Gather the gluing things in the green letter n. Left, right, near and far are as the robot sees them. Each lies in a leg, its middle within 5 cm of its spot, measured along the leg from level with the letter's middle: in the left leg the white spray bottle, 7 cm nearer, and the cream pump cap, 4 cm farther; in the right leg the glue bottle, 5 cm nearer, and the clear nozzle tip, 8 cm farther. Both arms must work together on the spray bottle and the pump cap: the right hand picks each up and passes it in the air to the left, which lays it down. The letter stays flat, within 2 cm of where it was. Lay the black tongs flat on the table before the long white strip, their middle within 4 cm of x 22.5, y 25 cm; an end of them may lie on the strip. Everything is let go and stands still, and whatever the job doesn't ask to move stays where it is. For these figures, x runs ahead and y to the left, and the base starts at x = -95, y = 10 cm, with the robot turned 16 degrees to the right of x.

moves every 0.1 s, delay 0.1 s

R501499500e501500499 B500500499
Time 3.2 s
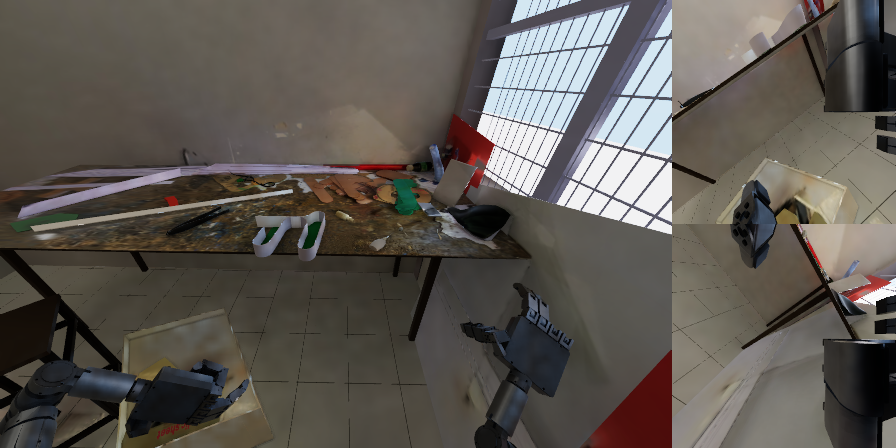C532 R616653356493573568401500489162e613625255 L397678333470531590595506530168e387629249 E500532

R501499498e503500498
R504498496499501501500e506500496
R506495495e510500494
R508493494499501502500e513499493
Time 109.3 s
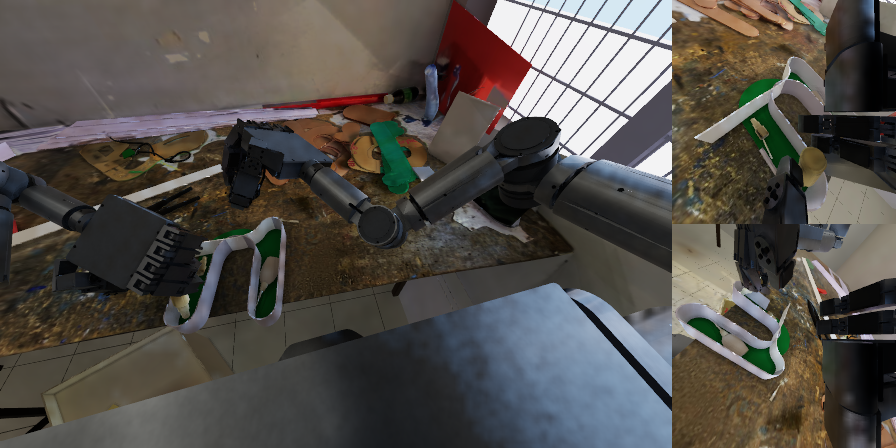C552 R454580336447580472506471405064e571547323 L417616304503595531597489523024e374578269 E486552

L500503499
hold
hold
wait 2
L500500500500500500536
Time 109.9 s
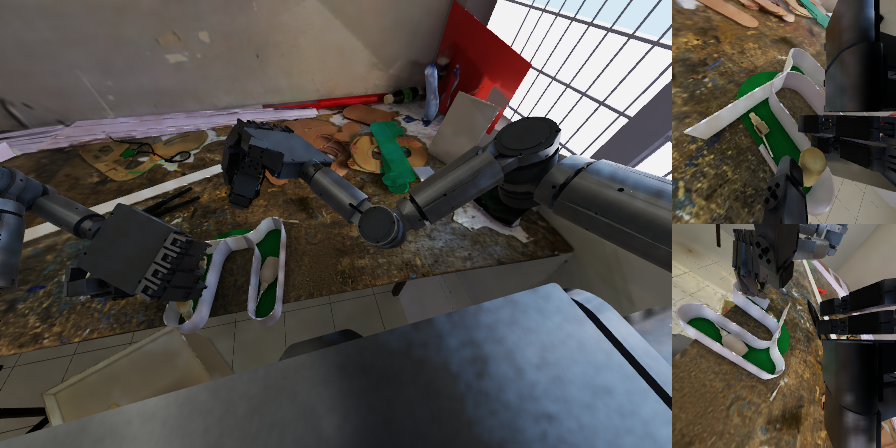C552 R454580336447580472506471405064e571547323 L417617304504595531597489523024e375579268 E486552

L500500500500500500536
L500500500500500500511
hold
hold
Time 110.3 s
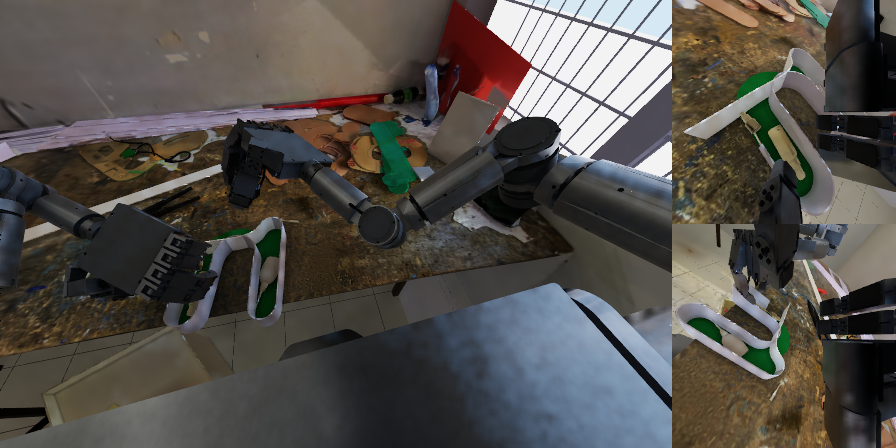C552 R454580336447580472506471405064e571547323 L417617304504595531597489523059e375579268 E486552

hold
L501494500
L501488500
L500486500
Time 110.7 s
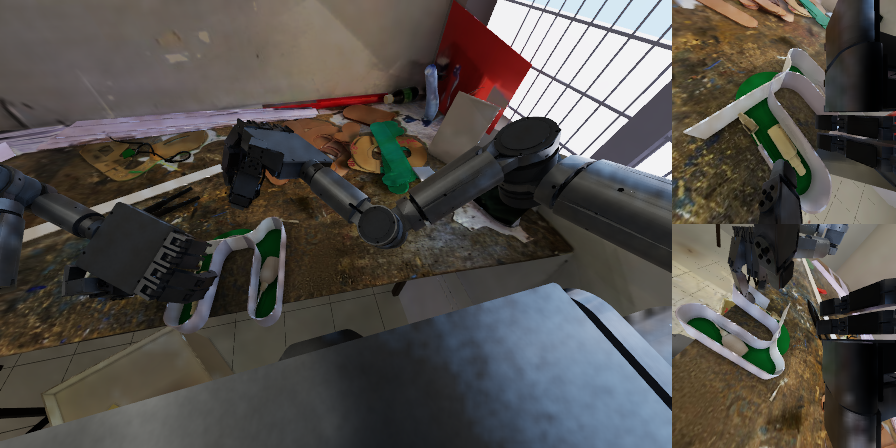C552 R454580336447580472506471405064e571547323 L418614303504595530597489522059e374579268 E486552

L500486501
L501486501
L501486500500500501500
L500489501
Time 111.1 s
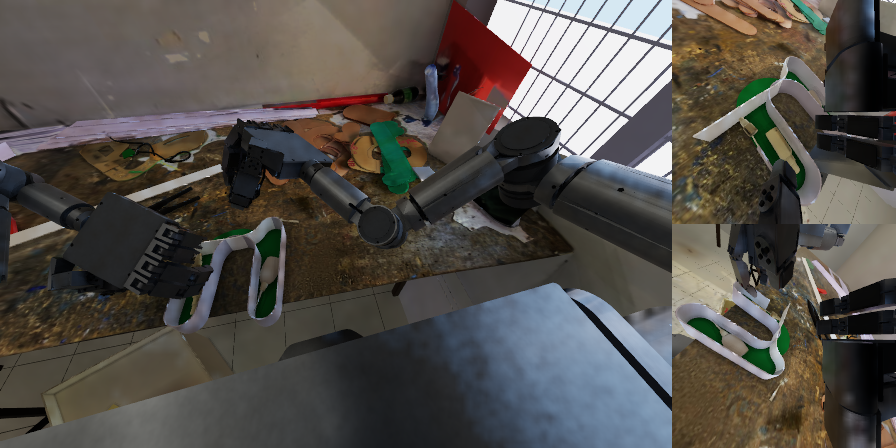C552 R454580336447580472506471405064e571547323 L418608304503595530597490522059e374577269 E486552

L500489501500500500518e506497505
L500486500500500500518e506497504
L502485501500500499505
L500488500
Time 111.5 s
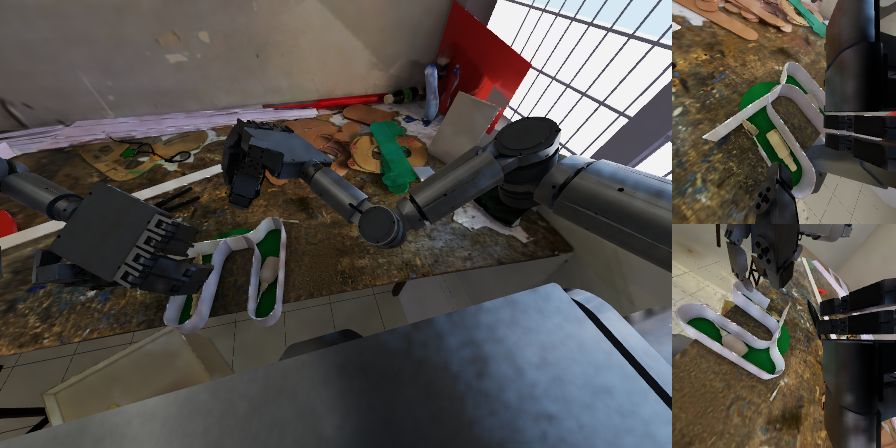C552 R454580336447580472506471405064e571547323 L418603304503595530597490523078e375575270 E486552

L500487501
L500486501
L500486500
L500488500
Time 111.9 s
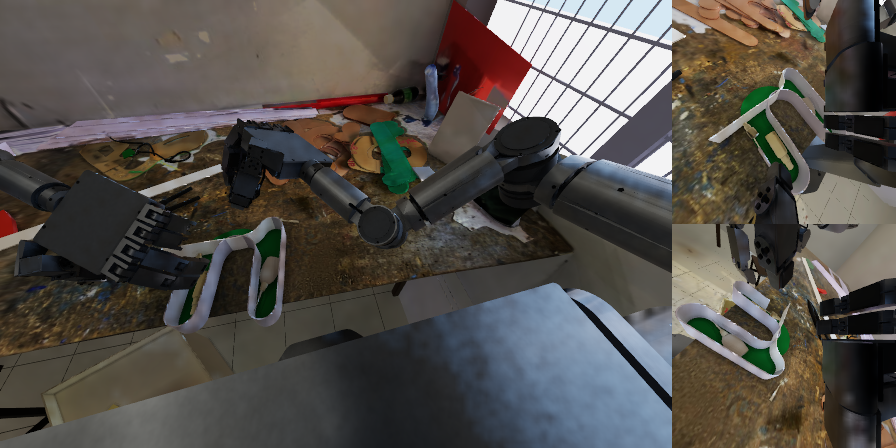C552 R454580336447580472506471405064e571547323 L418597304503596529597490523078e375573271 E486552

L500494501
hold
hold
hold
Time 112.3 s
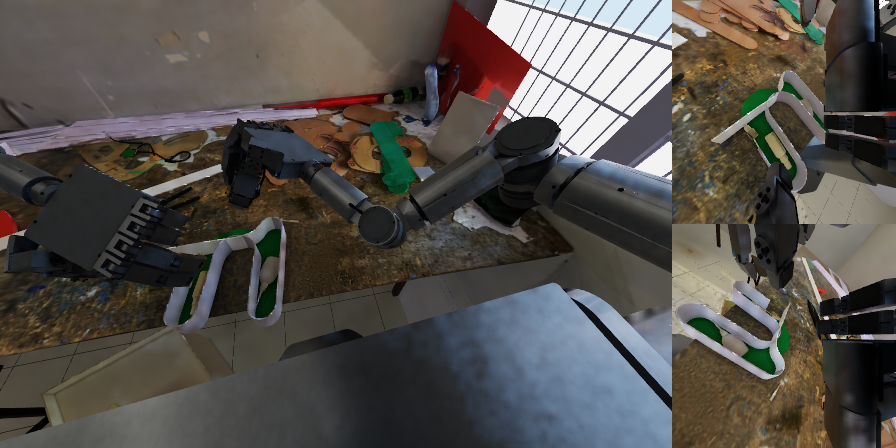C552 R454580336447580472506471405064e571547324 L418596304503595530597490523078e375571271 E486552

B505498505
B510498510
B515497514
B518497516
B519497518
B519497519
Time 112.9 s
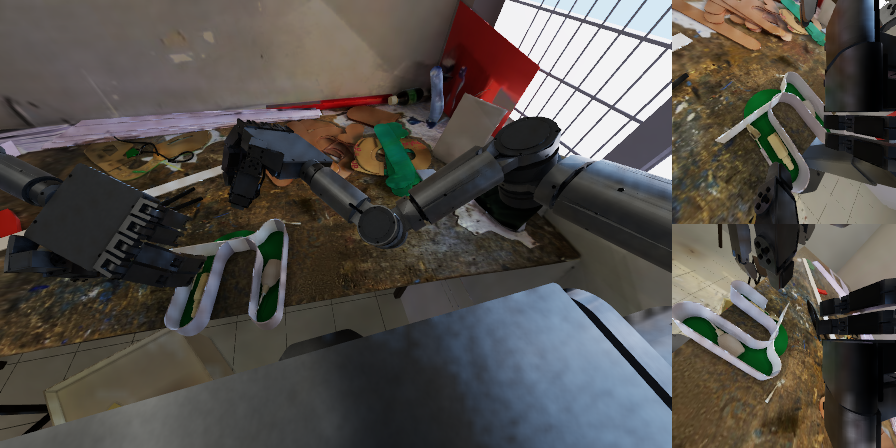C553 R450581335448580472507471405064e567547324 L414596302503595530597490524078e372572269 E486552

B519497519
B519497519
B519497519
B519497519
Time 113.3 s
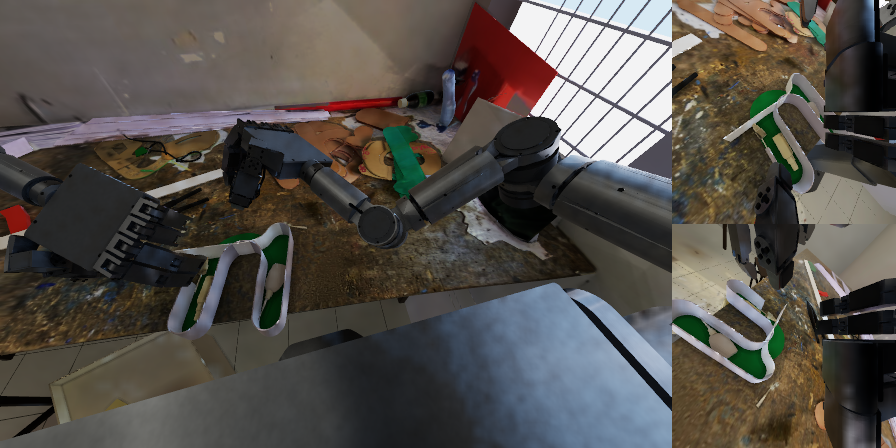C553 R454583333448580472507471405064e571549322 L417598301503595530597490524078e375574268 E486552

B519496519
B519496519
B519496519
B518497519
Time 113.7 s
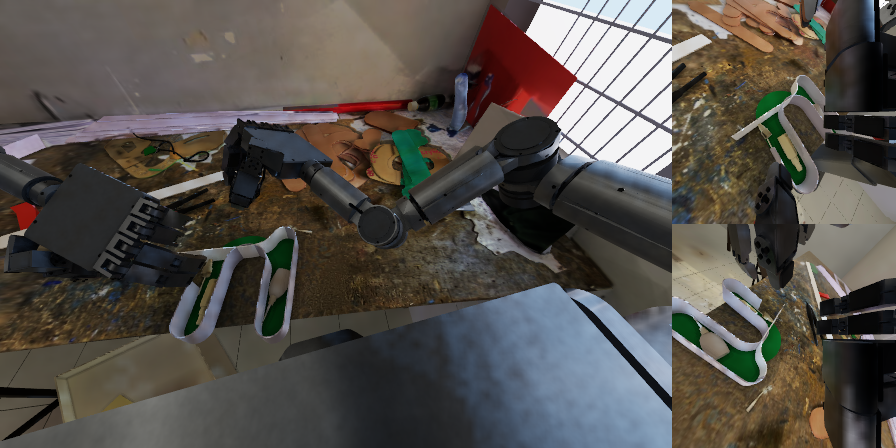C553 R453587334448580471508471405064e570553324 L417602302503595530596490524078e375578268 E486552

B514497515
B509498510
B504498506
hold
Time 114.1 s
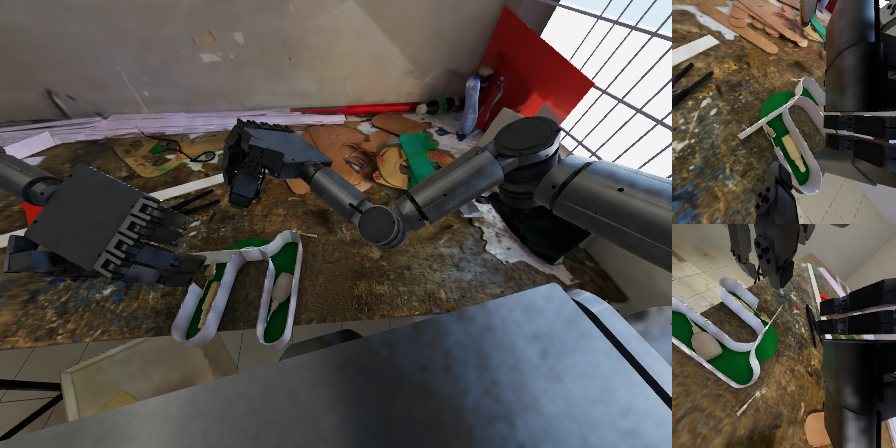C553 R452584332447580472506471405064e568550320 L415599300503595530597490523078e372575267 E486552

hold
hold
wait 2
R505509504502501497500e502502501
R521534514509503489500e506509504
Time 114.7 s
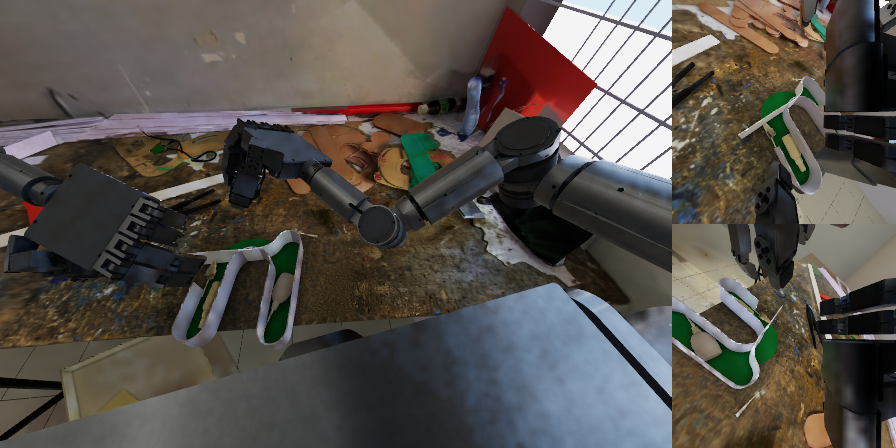C553 R452585332449582474505472404064e569552320 L415599300503595530597490523078e372575267 E486552

R541560523517504480500e511516506
R556572526520505475500e514520507
R562570523520505474500e514521506
R556558517516503477500e513519504
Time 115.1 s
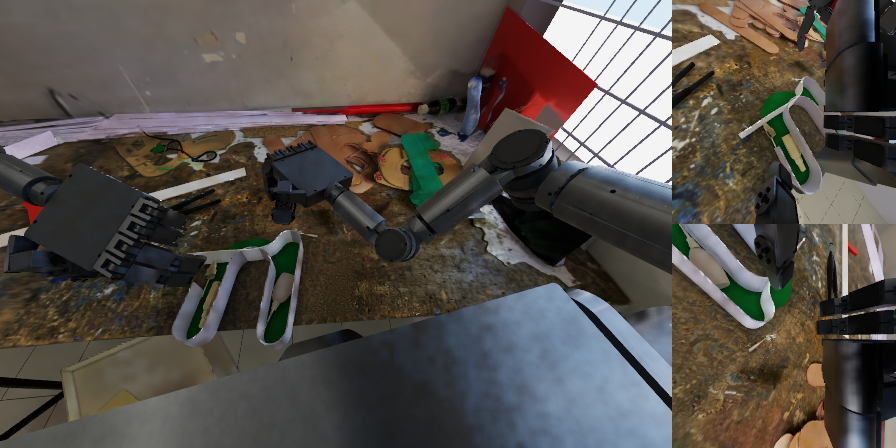C553 R475613343480598504493502400064e573557322 L415599300503595530597490523078e372575267 E486552

R536535509509501486500e509512503
R514513503503501495500e503505501
R503502500
hold
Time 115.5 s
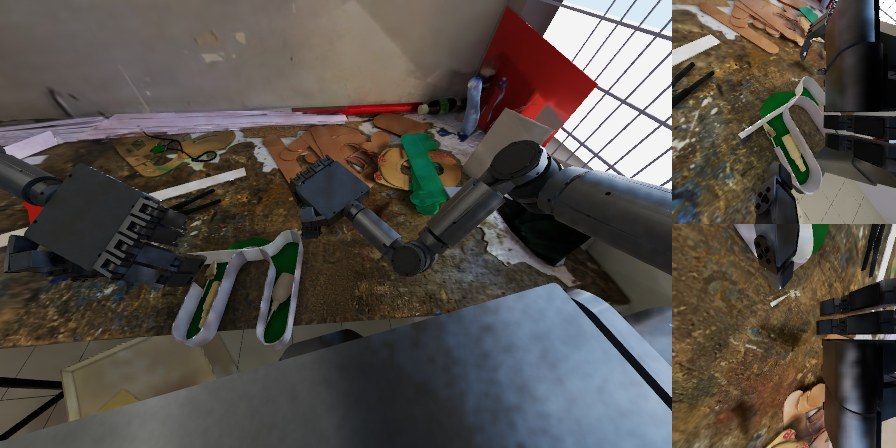C553 R485622346493599512492512401064e576562323 L415599300503595530597490523078e372575267 E486552

hold
hold
R500506500500500500474
R500511500500500500474
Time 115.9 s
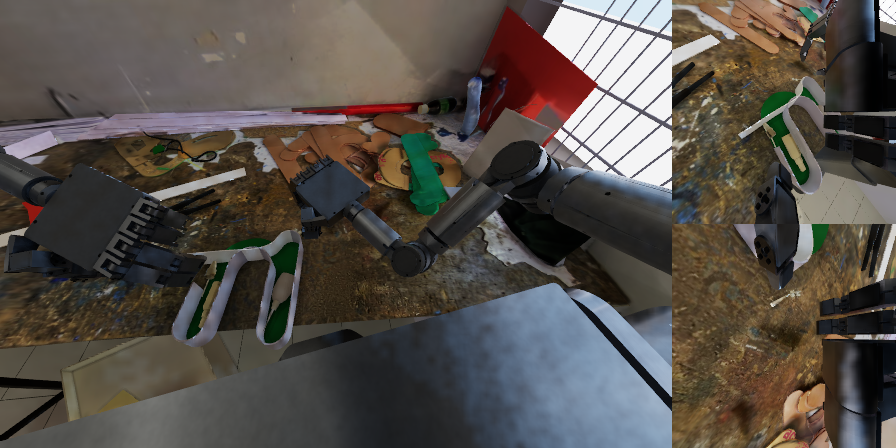C553 R484623346493599512492512401055e576562323 L415599300503595530597490523078e372575267 E486552

R500512500500500500494
R500511500
R500510500
R500508500
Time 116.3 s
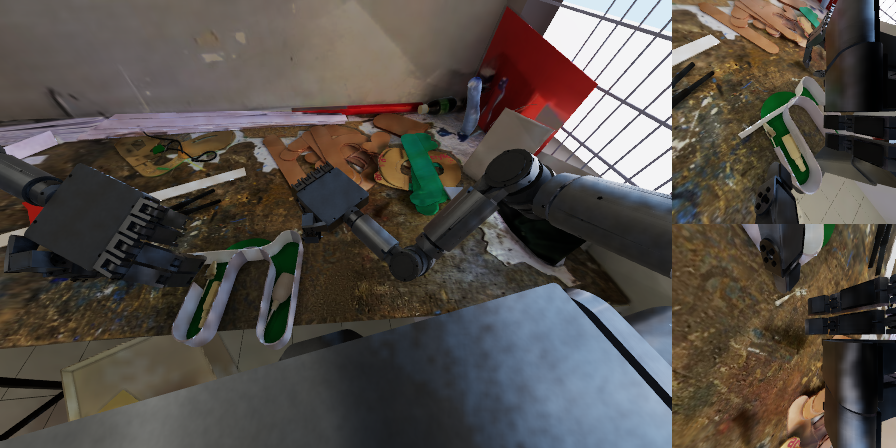C553 R484628346493599512492511401038e575566322 L415599300503595530597490523078e372575267 E486552

R500506500
R500506500
R500506500
R500506500
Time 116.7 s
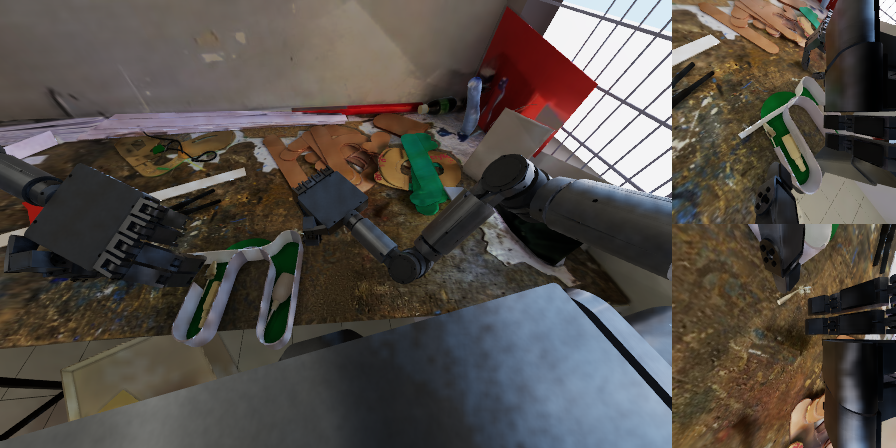C553 R484631346493599512492511401038e575568322 L415599300503595530597490523078e372575267 E486552

R500506500
R500505500
R500504500
R500504500
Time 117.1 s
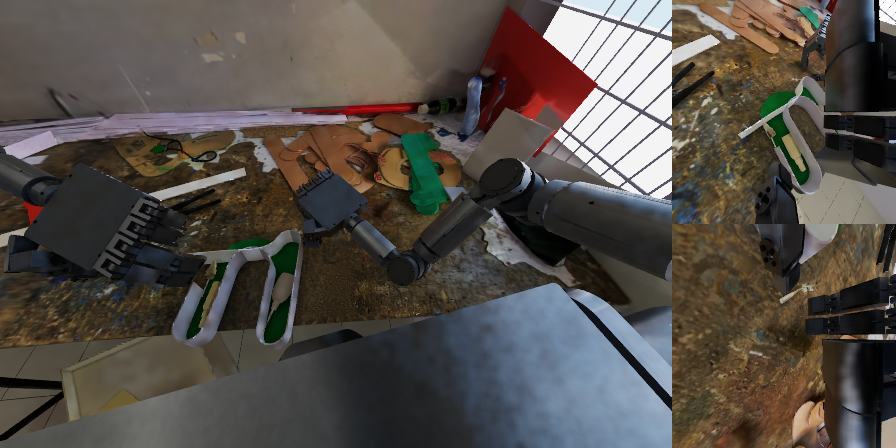C553 R484633347493599512492512401038e575569321 L415599300503595530597490523078e372575267 E486552

R500503499
R500503499
R500503500
R500502500
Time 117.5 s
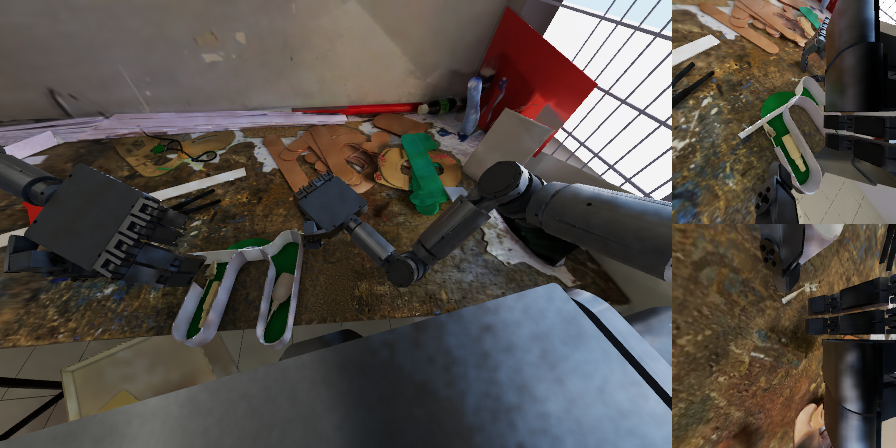C553 R484634346493599512492512401038e574570321 L415599300503595530597490523078e372575267 E486552

R500502500
R500502500
R500502500
R500502500
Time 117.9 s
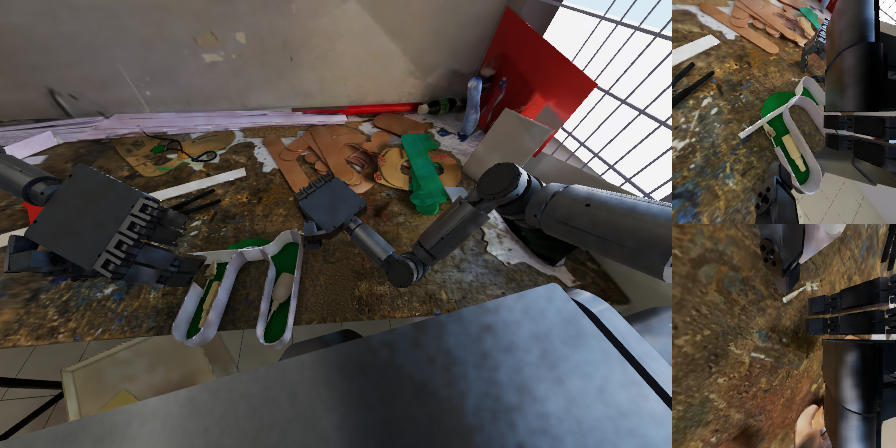C553 R484635346493599512492512401038e574571321 L415599300503595530597490523078e372575267 E486552

R500503500
R500503500
R499502500
R499502500
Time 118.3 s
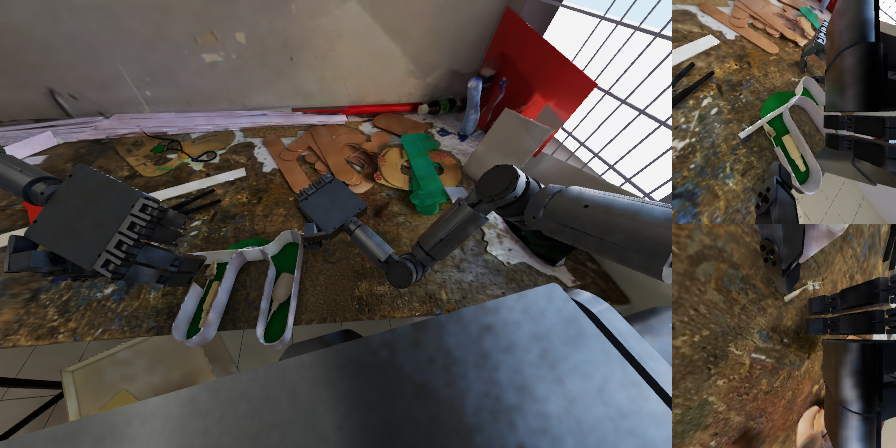C553 R484636347493599512491512401038e574572321 L415599300503595530597490523078e372575267 E486552

R500502500
hold
hold
hold
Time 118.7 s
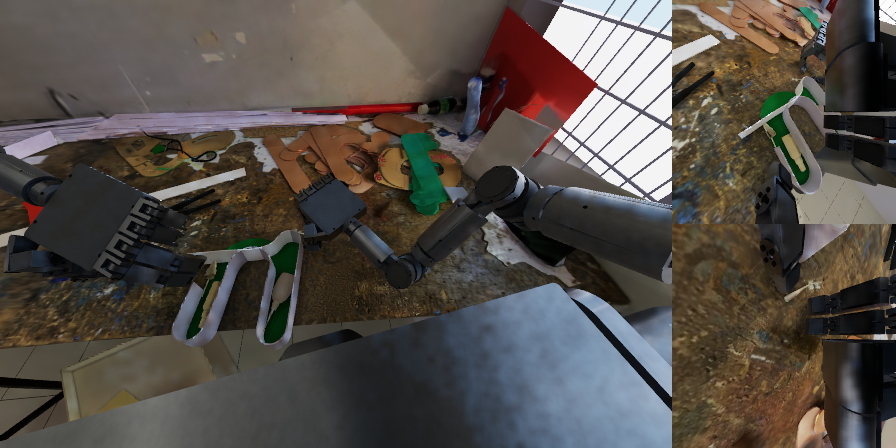C553 R484637347493599512492512401038e574572321 L415599300503595530597490523078e372575267 E486552

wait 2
R500503499
R500506499
R500507500
R500504500
R500501502500500500494
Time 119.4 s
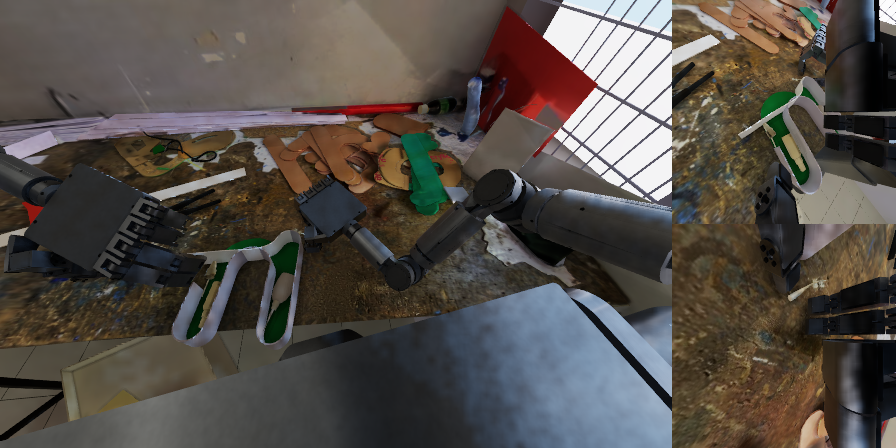C553 R484639346493599512491512401038e574574320 L415599300503595530597490523078e372575267 E486552

R500501504500500500494
R501501504
R501501503
R500501503500500500494
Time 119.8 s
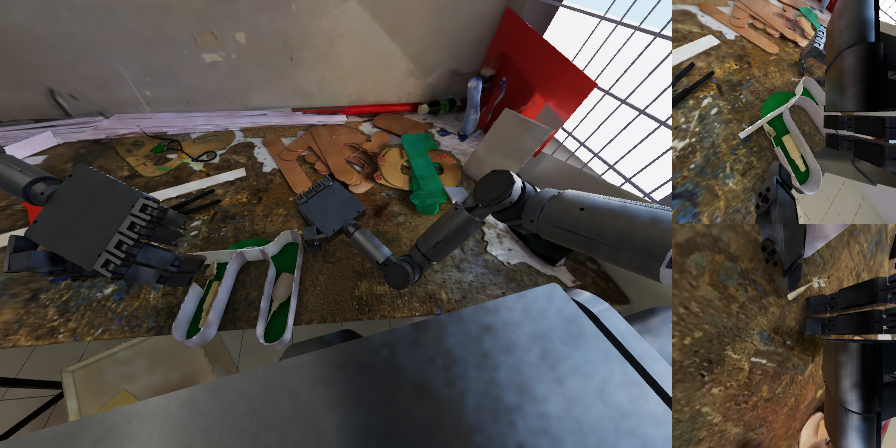C553 R484639347492599512492511401033e574574320 L415599300503595530597490523078e372575267 E486552

R500501504500500500494
R501500504
R501500503
R500501502
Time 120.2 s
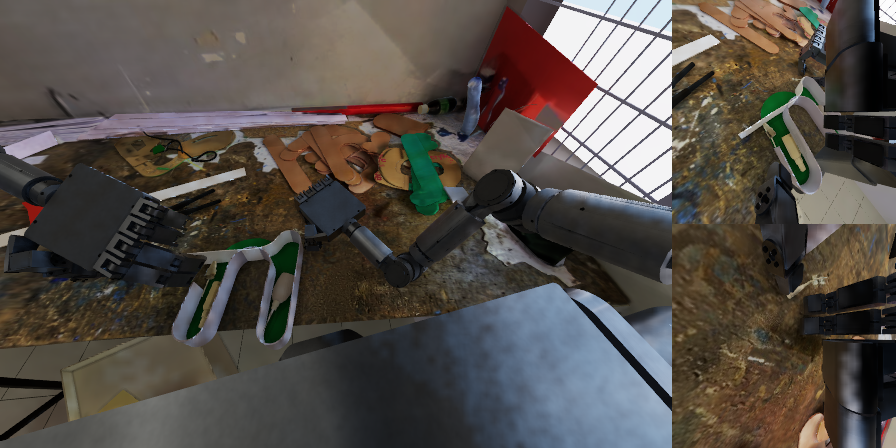C553 R484640348492599512492511401028e574574320 L415599300503595530597490523078e372575267 E486552

R500502501500500500495
R500502501500500500495
R500502500
R500502500
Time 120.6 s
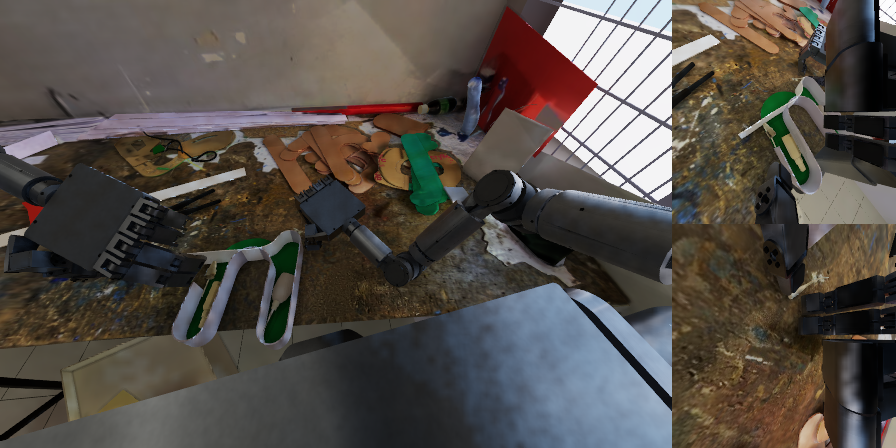C553 R484640349492599512492512401023e574574320 L415599300503595530597490523078e372575267 E486552

R500502500500500500493
R501502500500500500494
R500502500
R500502500
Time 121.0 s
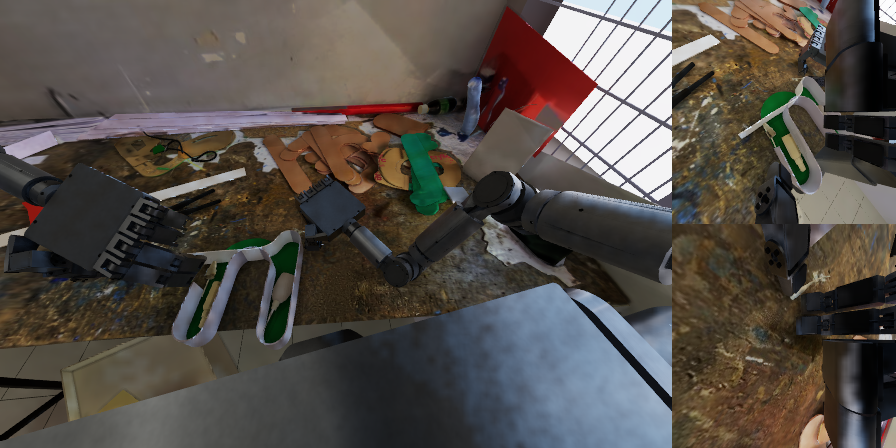C553 R484641349491599512492512401018e574575320 L415599300503595530597490523078e372575267 E486552

hold
R500501500
hold
hold
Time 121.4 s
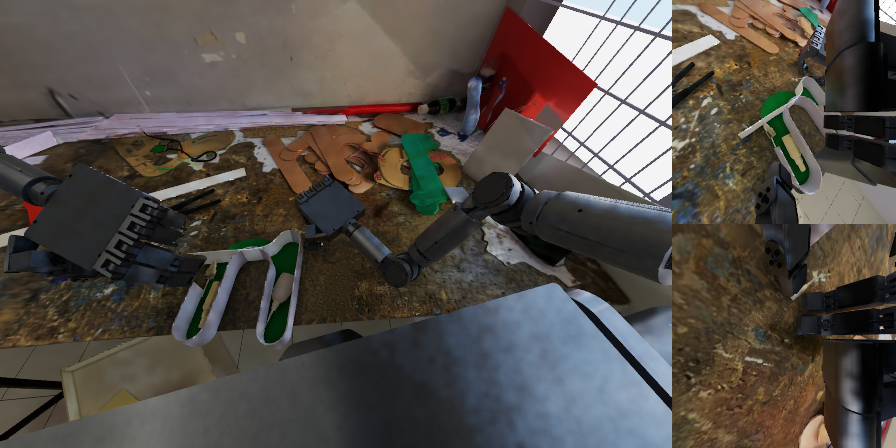C553 R484641349491599512492512401018e574575320 L415599300503595530597490523078e372575267 E486552

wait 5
R500499500
R501499500
R501499500
R500498500
hold
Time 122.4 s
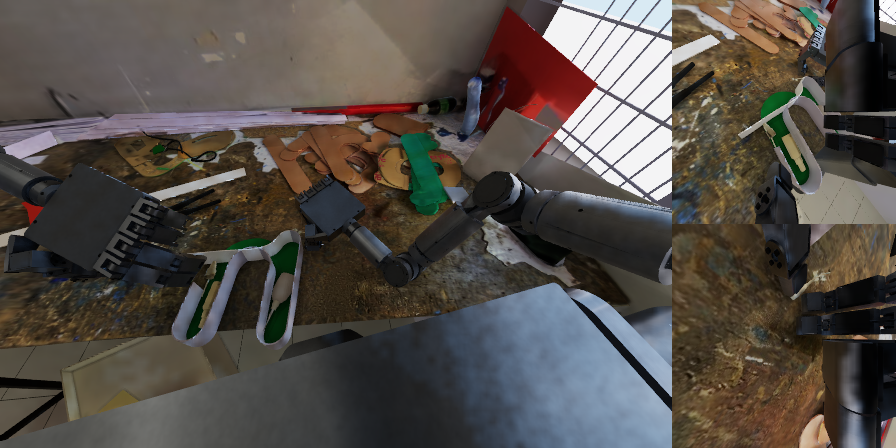C553 R484641349492599512492512401018e574575320 L415599300503595530597490523078e372575267 E486552

hold
R500501500
R500502500
R500502500
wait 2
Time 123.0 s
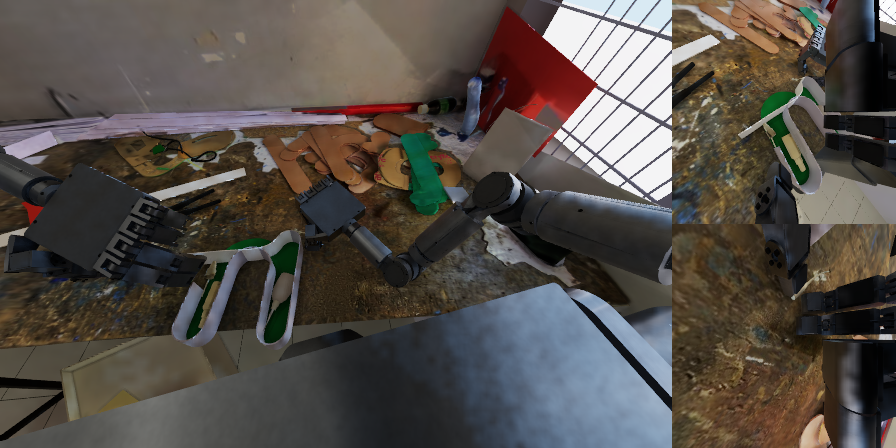C553 R484641349491599512492512401017e574575320 L415599300503595530597490523078e372575267 E486552

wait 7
R500500500500500499500
R500499500
R500499500
R500499500
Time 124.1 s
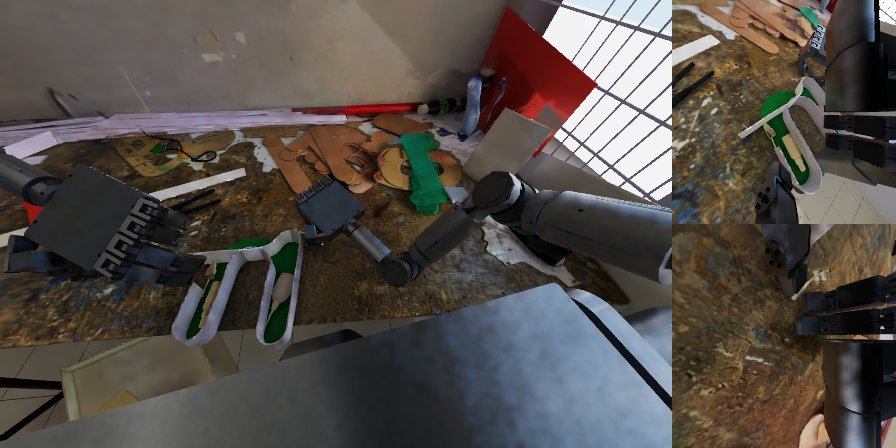C553 R484641349492599512492512401018e574574320 L415599300503595530597490523078e372575267 E486552

R500498500
R500498500
hold
hold
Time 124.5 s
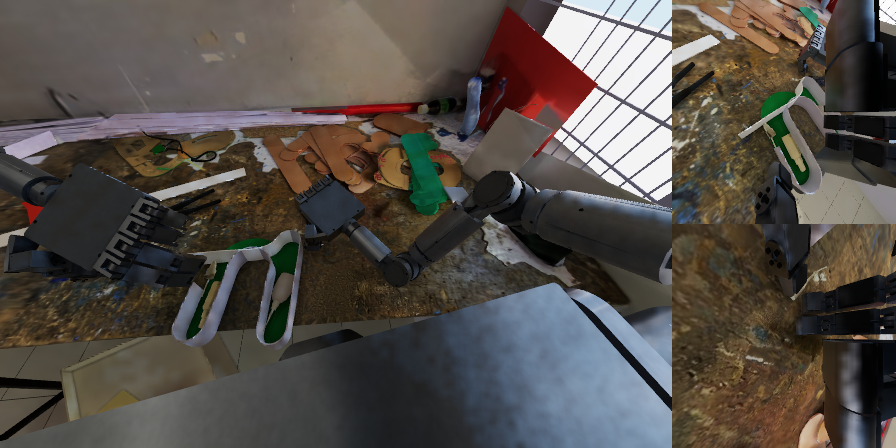C553 R484641349492599512492512401018e574574320 L415599300503595530597490523078e372575267 E486552

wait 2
L495498496e495503497
L483492487500499498500e484508491
L470488477e474512483
L462490470e469511479
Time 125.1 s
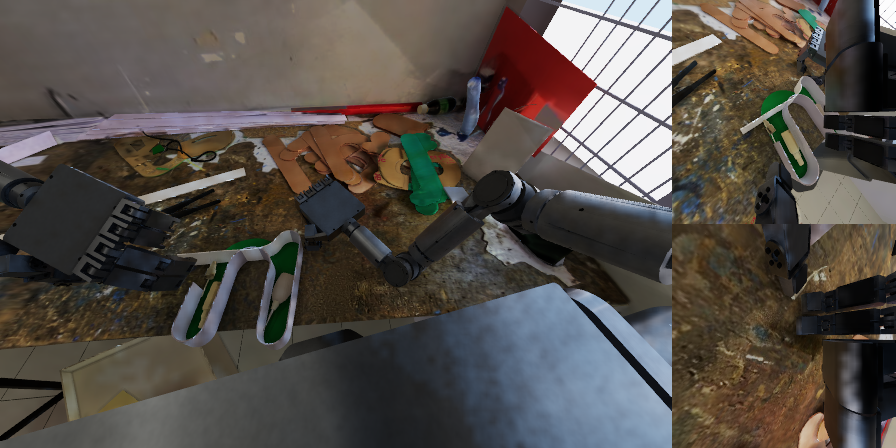C553 R484641349493599512492512401018e574574320 L409596294505595529597488523078e367577264 E486552

L465494469501500501500e472510479
L476497478500500502500e482506485
L491499491e493501494
L498500499
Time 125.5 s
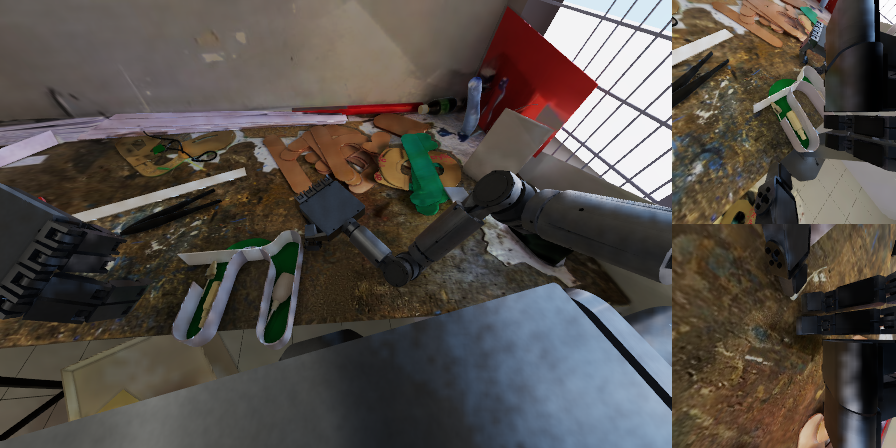C553 R484641349493599512492512401018e574574320 L398594285503596529597490523078e359580258 E486552

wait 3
R500501500
R500503500
R500503500
hold
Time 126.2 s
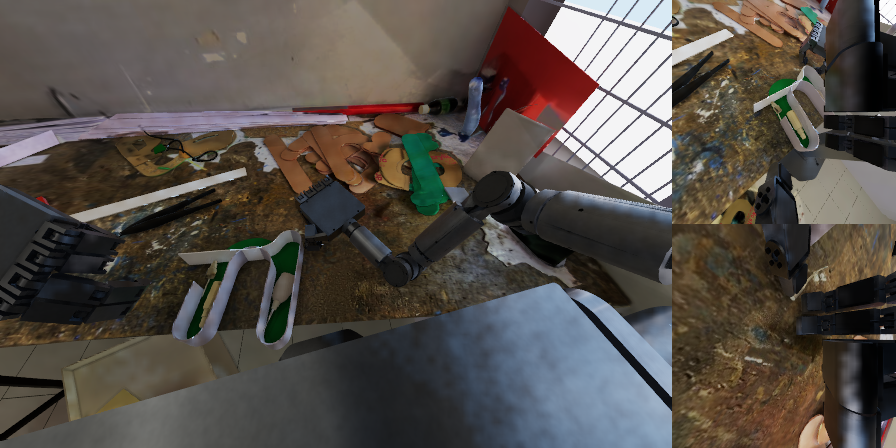C553 R484641349492599512492512401017e574574320 L398594285503596529597490523078e358580258 E486552

hold
R500497500
R500494500
R500493500
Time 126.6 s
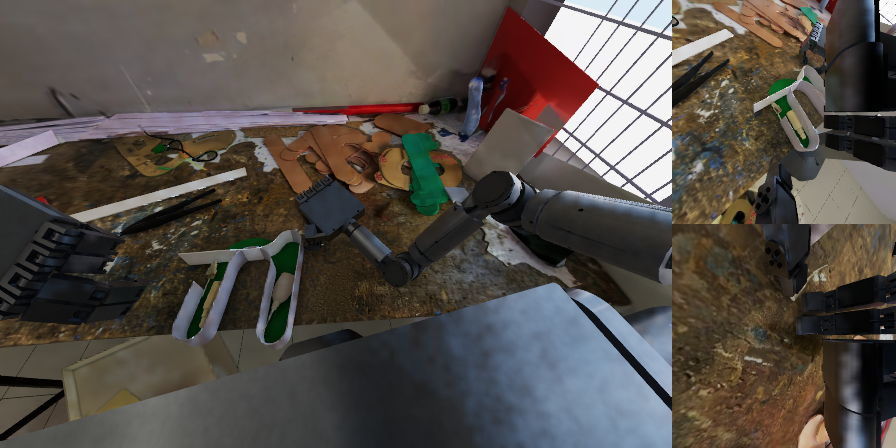C553 R484640349493599512492512401017e574574320 L398594285503596529597490523078e358580258 E486552

R500492500
R500495500
hold
hold
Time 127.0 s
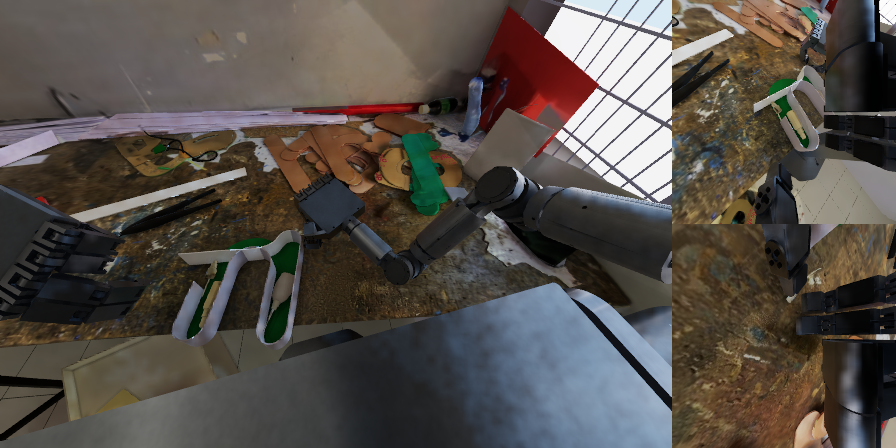C553 R484639349493599512493512401017e574573321 L398594285503596529597490523078e358580258 E486552

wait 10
R501502500
R502503501
R502503500
R501503500
R501503500
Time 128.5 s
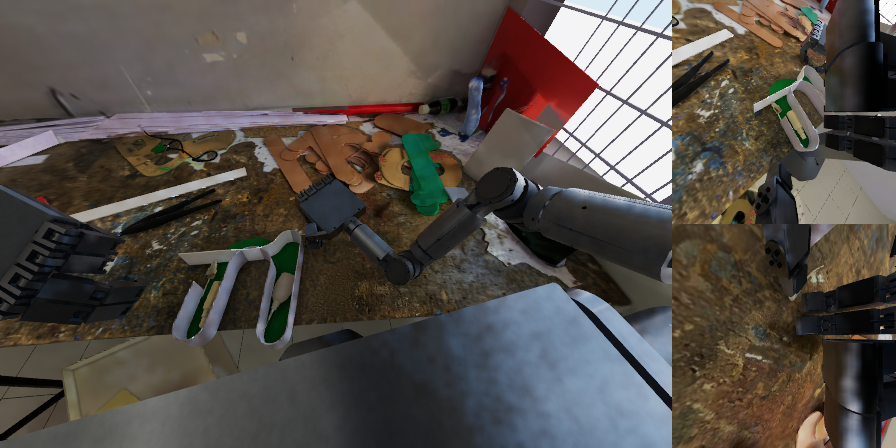C553 R485640349493599512492511401017e574573321 L398594285503596529597490523078e358580258 E486552

R501502500
R501502500
hold
R500501500
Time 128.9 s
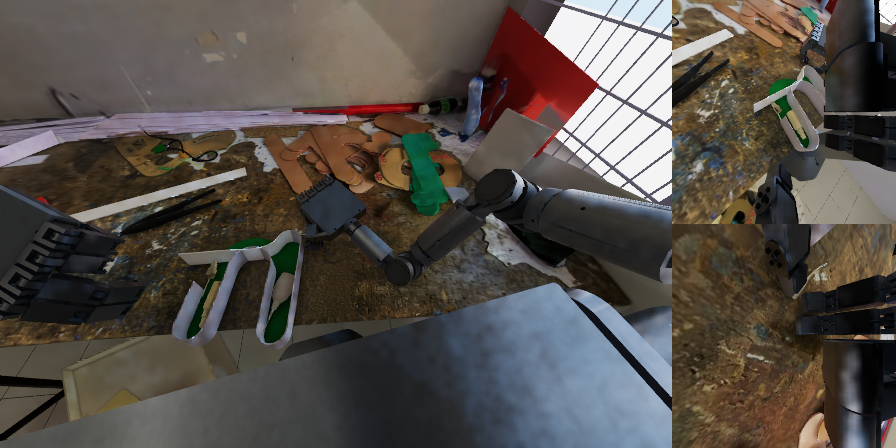C553 R485641349493599512492511401017e575574320 L398594285503596529597490523078e358580258 E486552

R500502500
hold
R500501500
R500502500
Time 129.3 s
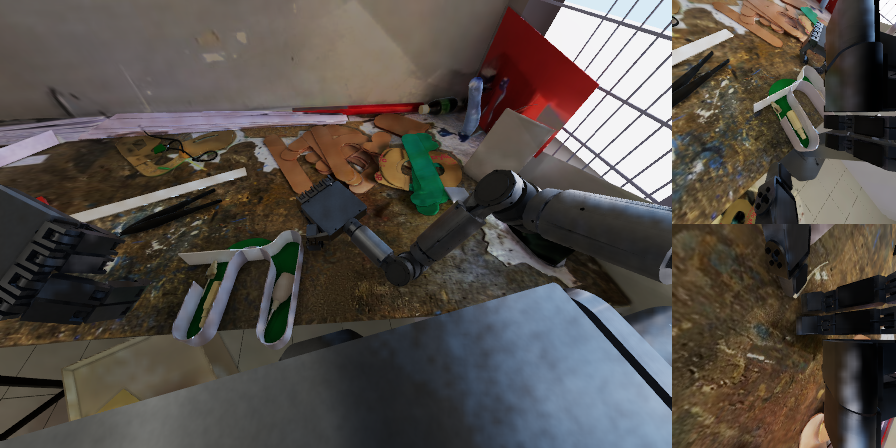C553 R485641349493599512492512401017e575574320 L398594285503596529597490523078e358580258 E486552

R500502500
R500501500
hold
hold
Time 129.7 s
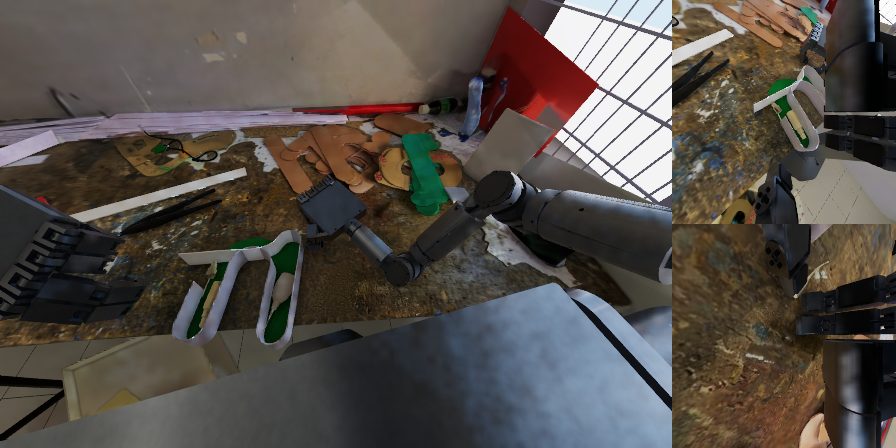C553 R485641350492599512492512401017e574574320 L398594285503596529597490523078e358580258 E486552

R501499500
R501498500
hold
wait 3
R500499500500500499494
